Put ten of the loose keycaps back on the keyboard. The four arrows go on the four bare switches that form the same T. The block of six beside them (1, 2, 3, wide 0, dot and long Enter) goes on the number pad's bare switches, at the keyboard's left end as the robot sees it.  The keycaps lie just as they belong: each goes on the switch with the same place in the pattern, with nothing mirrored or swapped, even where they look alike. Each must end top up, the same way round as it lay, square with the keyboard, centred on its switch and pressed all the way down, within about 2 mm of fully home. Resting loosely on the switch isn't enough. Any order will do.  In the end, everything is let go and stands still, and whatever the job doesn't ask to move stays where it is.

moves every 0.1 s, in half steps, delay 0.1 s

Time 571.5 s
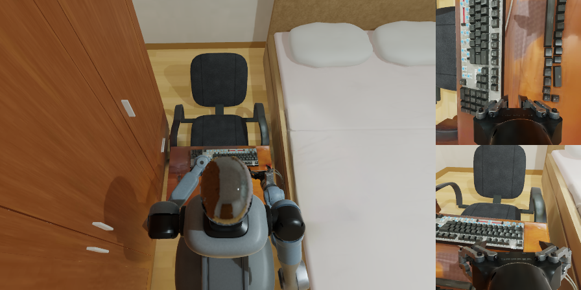C562 R555846399486560579599502516104e573791249 L473863396495596528505528404021e427801301

L492524447495502497500
L488530435493504497500e507500428
L489522453e519504438
L498522462495500497500
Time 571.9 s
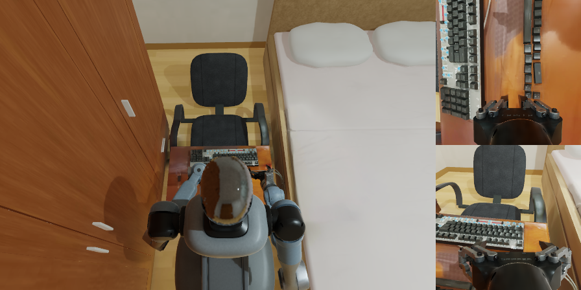C562 R555846399486560579599502516104e573791249 L472868385498597525504525403021e429802290

L495522470494502499500
L493522471494504499500
L492518475e506500477
L493516479496500501500e511500478
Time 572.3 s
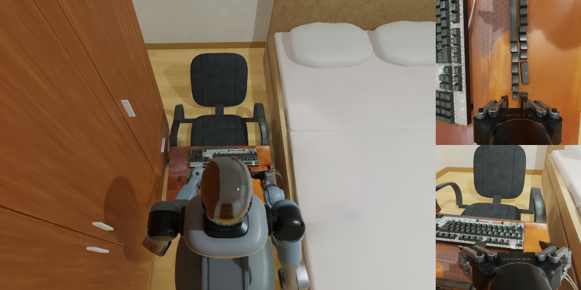C562 R555846399486560579599502516104e573791249 L471872379499598521502521402021e430802284

L499512484496500499500
L496510488
L496510486496502499500
L494510487
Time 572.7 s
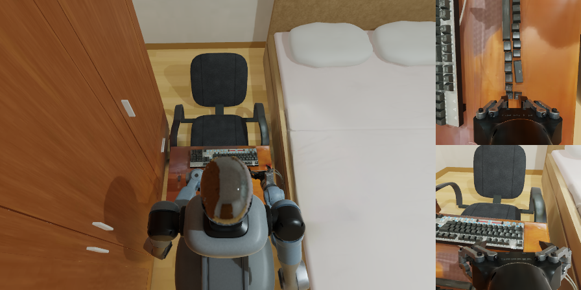C562 R555846399486560579599502516104e573791249 L471874376500598519502519402021e431802281

L494508489
L496506490
L497504496
hold
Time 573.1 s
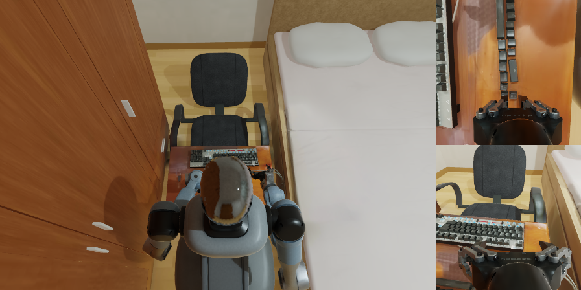C562 R555846399486560579599502516104e573791249 L470875374500598518501518402021e431801280

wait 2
L498506500
L498510502
L498512500
L500510500
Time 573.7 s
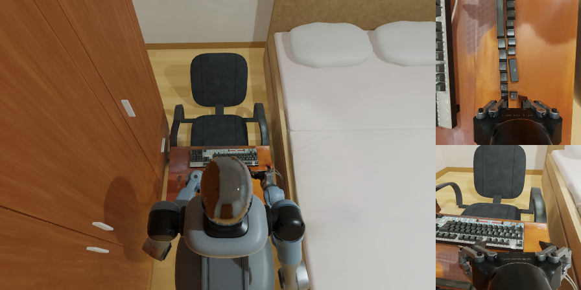C562 R555846399486560579599502516104e573791249 L470877374500598518501518402021e430801280

L502508500
L502506500
L502504500
hold
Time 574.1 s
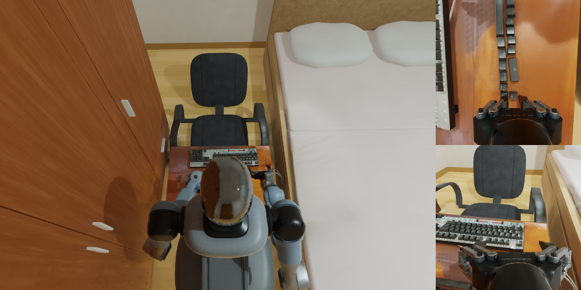C562 R555846399486560579599502516104e573791249 L470878374500598518501518402021e431801280

hold
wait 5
L500500500498502500488
L500500500498502500488
L500500502500500500492
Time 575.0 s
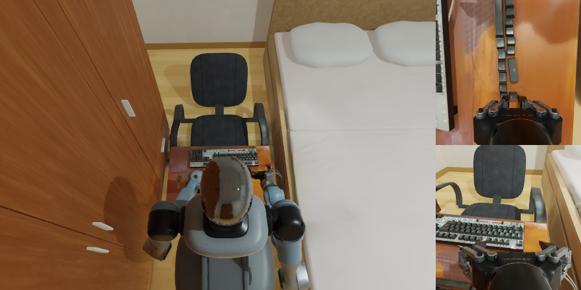C562 R555846399486560579599502516104e573791249 L470878374500598518501518402016e431802280

hold
hold
hold
L502484498502500500505
L501470496506500501500
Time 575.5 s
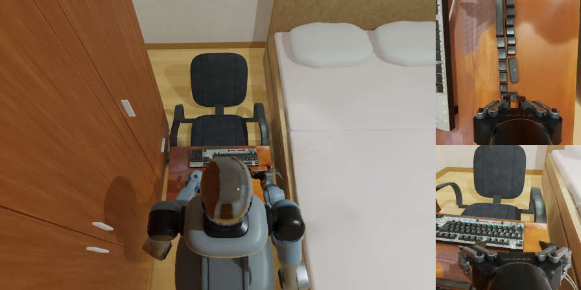C562 R555846399486560579599502516104e573791249 L470878374500598518501518402014e431802281

L505450534510502500500
L511438569510502498500
L510440590510500498500
L511454581508500499500
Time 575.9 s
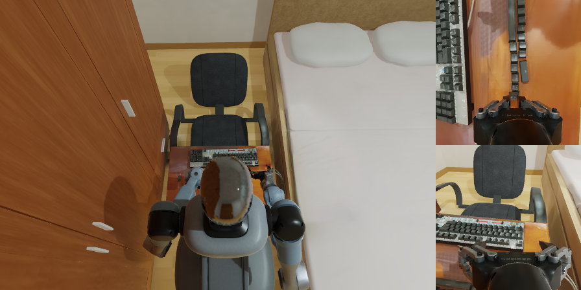C562 R555846399486560579599502516104e573791249 L472869382501597523500523403014e431802285

L507466570506502499500
L507476572
L510482573
L510486573
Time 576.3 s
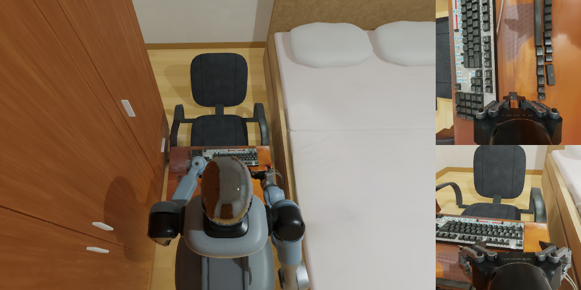C562 R555846399486560579599502516104e573791249 L474863396502596526500526404014e433803297

L510492573496498499500e500488587
L510500573494498499500e497482596
L502502579494500501500
L506510574490500502500
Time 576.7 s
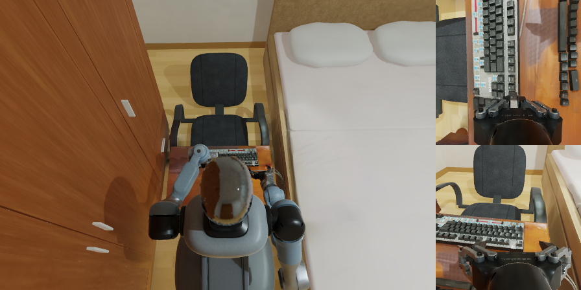C562 R555846399486560579599502516104e573791249 L476862410503597523501523403014e435801313

L509516569486498500500
L508516562486498500500e506464592
L503512544490498502500e489466573
L492512538491500506500
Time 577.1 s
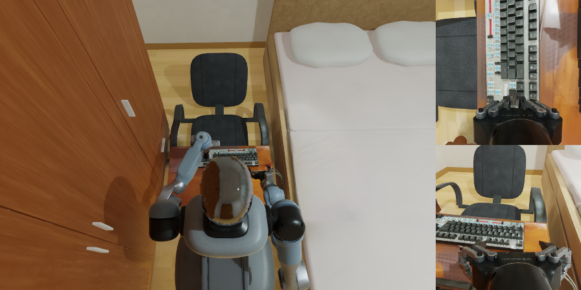C562 R555846399486560579599502516104e573791249 L479864423504599515501515401014e439796330

L496516529488500504500
L502512526490498502500
L503510520490498502500e497468547
L502508516492498501500e489468544
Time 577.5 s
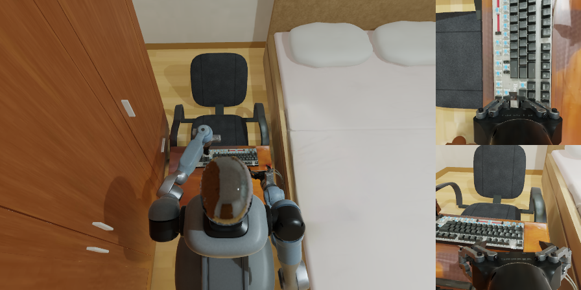C562 R555846399486560579599502516104e573791249 L480867428502600508502508400014e441791340

L489506522497500505500
L495508517494500503500
L500508514494500501500
L502504516494498501500e501472534
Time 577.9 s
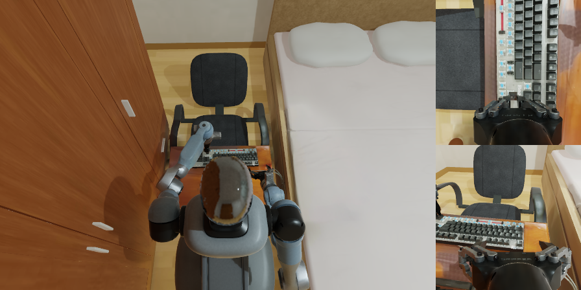C562 R555846399486560579599502516104e573791249 L479868431501600504502504400014e441786347

L500504510e488476526
L489500506
L490502502
hold
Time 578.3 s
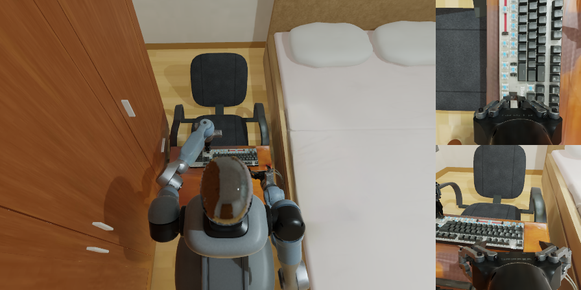C562 R555846399486560579599502516104e573791249 L480869432500600501503501400014e441782351

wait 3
L498500502
L494500503
L496502501
Le483490507
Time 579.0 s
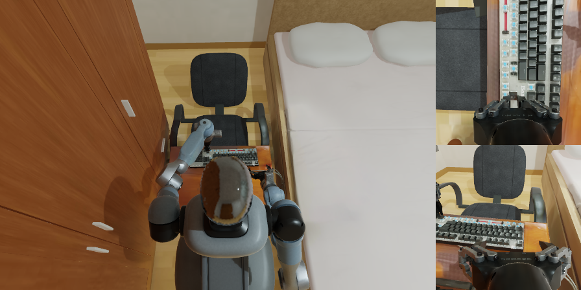C562 R555846399486560579599502516104e573791249 L479869433500600502503502400014e441782351

L500504500e481488509
L494504501
L498508498
L498508498
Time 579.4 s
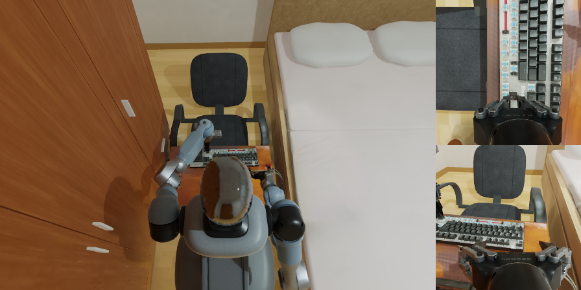C562 R555846399486560579599502516104e573791249 L479870433500600502502502400014e439781352

L499510496
L500510498e489492506
L502510498e487490508
L498508498
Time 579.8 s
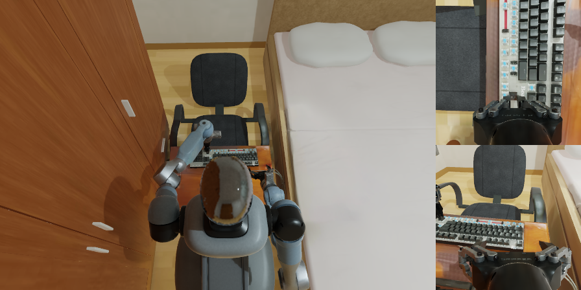C562 R555846399486560579599502516104e573791249 L479871432501600502503501400014e438780353

hold
hold
hold
hold
Le500500498
Le500500498
L500500500e498500498
Le498500498
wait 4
L500500500500500500514
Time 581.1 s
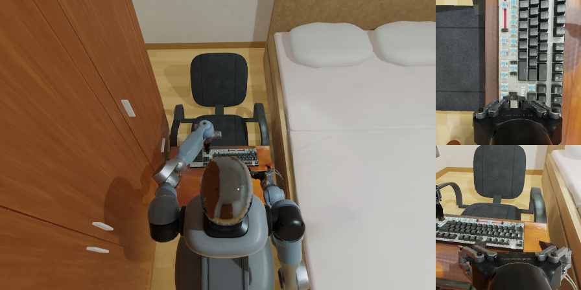C562 R555846399486560579599502516104e573791249 L479872432500600502503502400014e437780353

L500500500500500500507
hold
hold
hold
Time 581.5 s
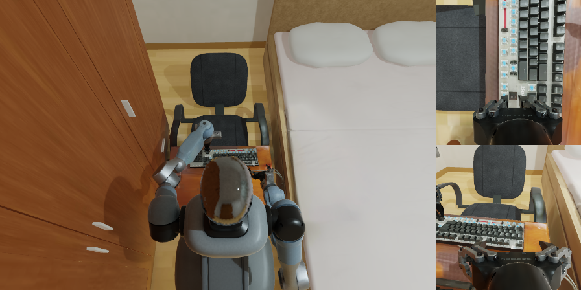C562 R555846399486560579599502516104e573791249 L479872432500600502503502400022e437780353

hold
L500494500
L500490500
L500482500
L502476500
L502468477513496504505e450508476
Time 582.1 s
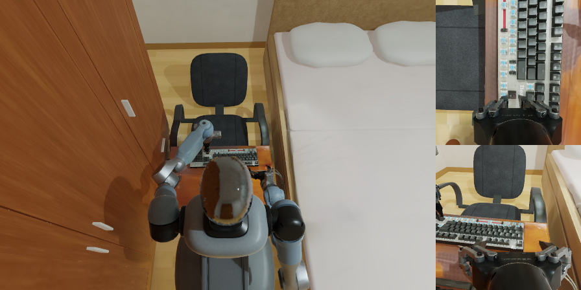C562 R555846399486560579599502516104e573791249 L479870432500600501503501400022e436780352

L504466451526490508505e446544430
L511480454517498505500
L523484444512502496500
L500474449518498499500
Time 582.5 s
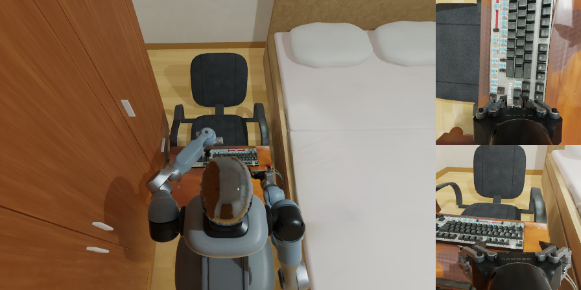C562 R555846399486560579599502516104e573791249 L478865425495599513507513401026e429786342

L507484426516498498500
L508488424514502496500
L505488426511504494500
L493492432510504496500
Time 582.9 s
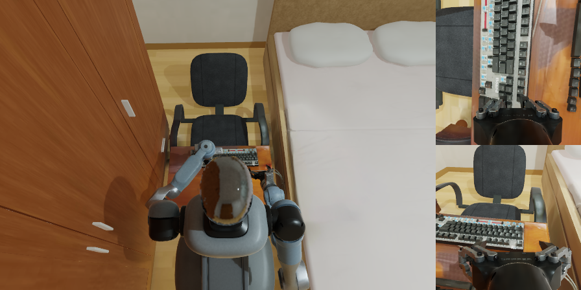C562 R555846399486560579599502516104e573791249 L477862410496597524507524403026e428797321

L490498435506504497500e498524411
L489504431e506522408
L493510430499502496500
L492520434497506496500
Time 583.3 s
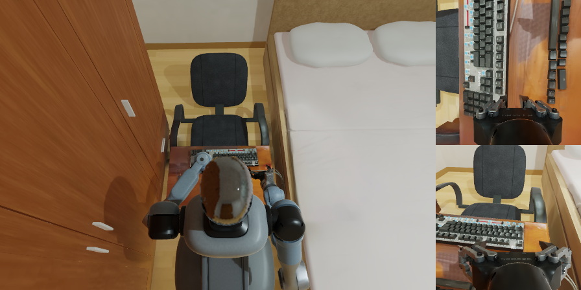C562 R555846399486560579599502516104e573791249 L475863399497596527505527404026e426800306

L485528442496506499500e507508430
L483532446494504499500e520510432
L496520464
L494518477496502499500
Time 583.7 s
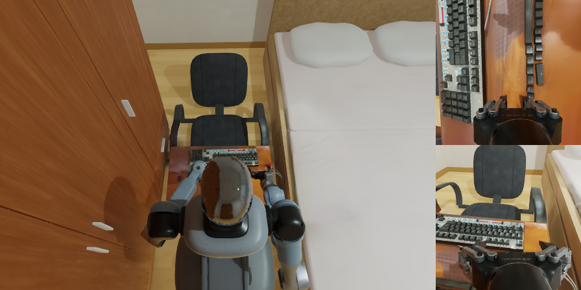C562 R555846399486560579599502516104e573791249 L472868387499597524502524403026e427801293

L497518480
L492522477496502501500e516504473
L493520479494502499500e521506476
L498516484
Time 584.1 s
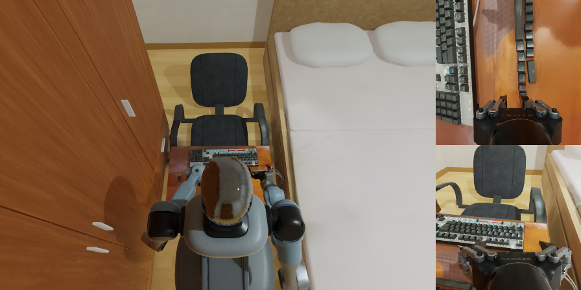C562 R555846399486560579599502516104e573791249 L471872383500598521500521402026e428802289

L496512488
L498510488498502500500
L498510488
L496510488496502501500
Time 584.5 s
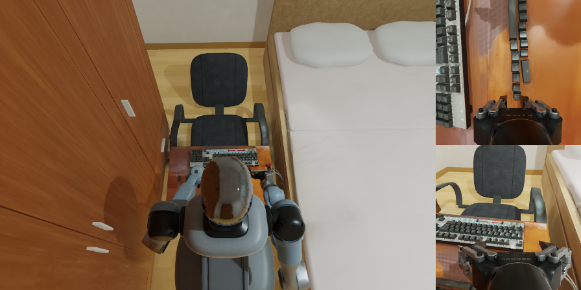C562 R555846399486560579599502516104e573791249 L471874381500598519500519402026e429802287

L498510490
L497506496
hold
hold
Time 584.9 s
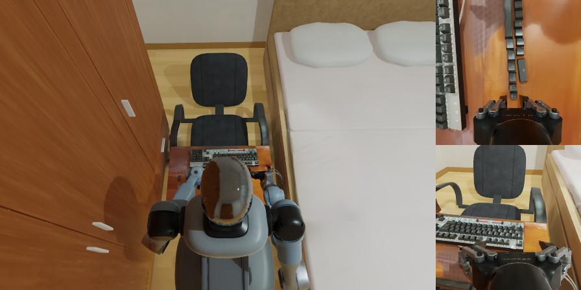C562 R555846399486560579599502516104e573791249 L470876379500598518499518402026e428802287

hold
L500504500
L500510500500498500500
L500512500
L502510500
L502508500
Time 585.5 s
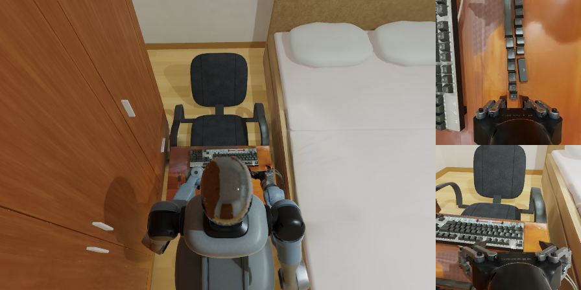C562 R555846399486560579599502516104e573791249 L470877379500598518500518402026e429802286

L502508500
L502504500
hold
hold
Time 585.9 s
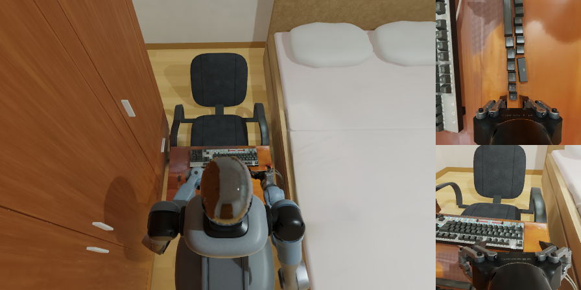C562 R555846399486560579599502516104e573791249 L470878379500598518500518402026e429802286

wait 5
L500500500500500500484
L500500500500500500484
L500500500500500500488
hold
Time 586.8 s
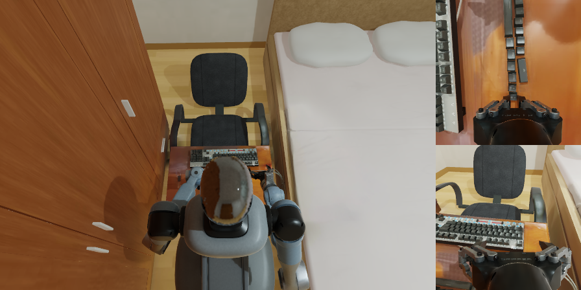C562 R555846399486560579599502516104e573791249 L470878379500598518500518402014e429802286

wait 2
L500486500504500499505
L500470498506500499500
L503448532510500498500
L506432566510500500500
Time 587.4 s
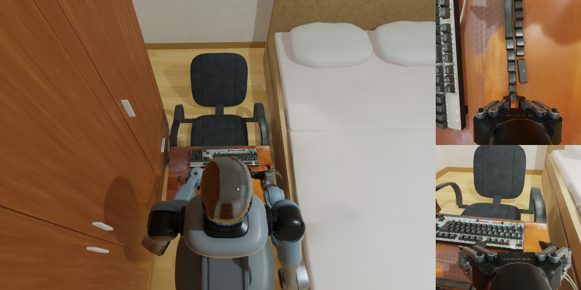C562 R555846399486560579599502516104e573791249 L471875380501598520500520402014e429802286

L509436584510500500500
L512452579508500499500
L510466565
L509478567
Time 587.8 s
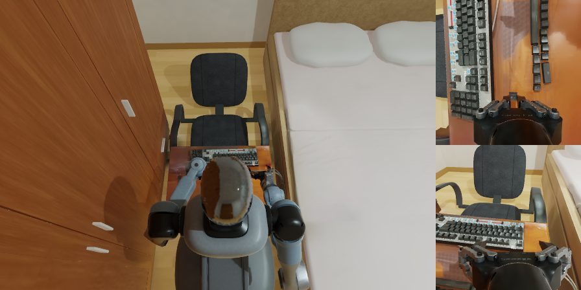C562 R555846399486560579599502516104e573791249 L472864394501597525500525403014e430802296

L510486573
L509492571498500500500
L509500571496500499500
L508506576494498499500e506480590
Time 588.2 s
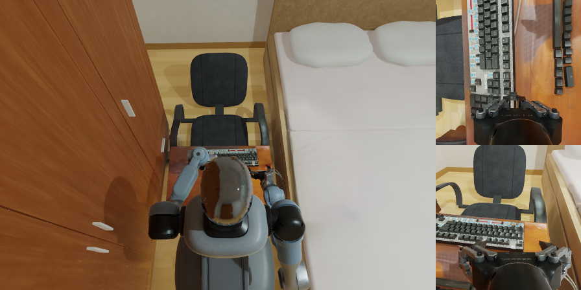C562 R555846399486560579599502516104e573791249 L475861407502597524500524403014e434802310

L506508574492498501500e501474593
L502510575490500504500
L505516572488500502500
L506518564488498500500
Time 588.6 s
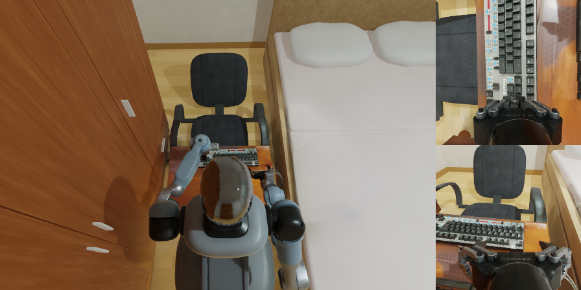C562 R555846399486560579599502516104e573791249 L478863423502598517500517401014e437796328

L501514542492498501500e498464565
L499514533490498502500e490462562
L493516532489498506500
L495512533490498504500
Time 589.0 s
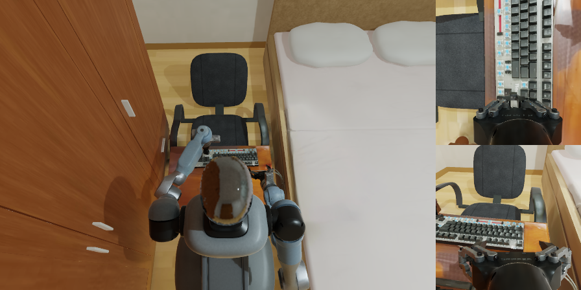C562 R555846399486560579599502516104e573791249 L479866430502599511501511401014e439791340

L502512524492500501500
L497512519494498501500e498468541
L499508516494498501500e492468540
L487506518495500505500
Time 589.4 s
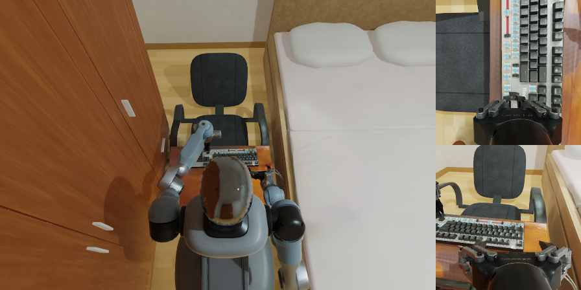C562 R555846399486560579599502516104e573791249 L480868434503600505502505400014e443785348

L493506517
L500508514496498503500
L500506512e502474528
L499502508e493480521
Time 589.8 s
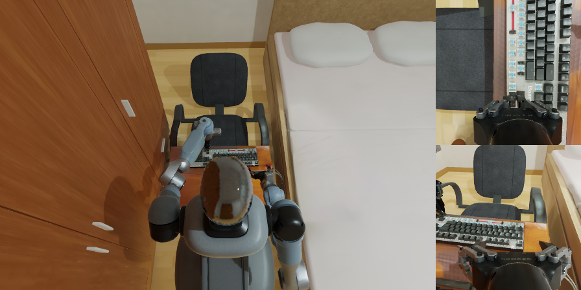C562 R555846399486560579599502516104e573791249 L480869437501600502503502400014e444781353

L486502504
L490502502
L494502501
L494502501
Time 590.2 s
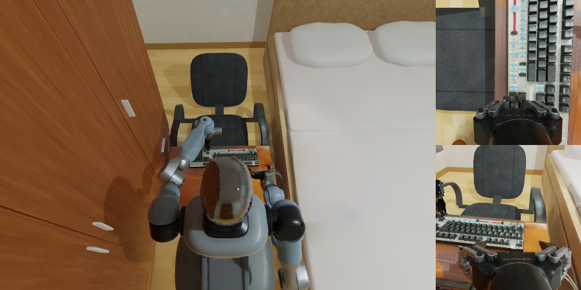C562 R555846399486560579599502516104e573791249 L480869437501600502502502400014e443779355

L496500501
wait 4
L498502500
L498504498498498500500
L498506498
